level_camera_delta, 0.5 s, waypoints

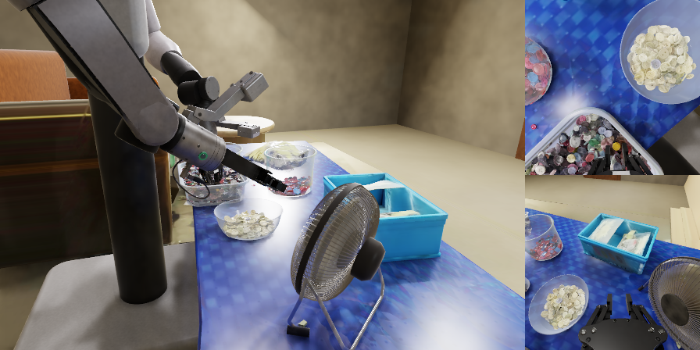R 22 223 596, 68 56 47, 55 2 -83, 22. L -130 347 905, 10 99 -3, -46 2 -89, 20. Camera 396, 0 33 95, 100 0 0

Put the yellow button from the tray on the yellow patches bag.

R500500500500500500499 L499503500499500500489
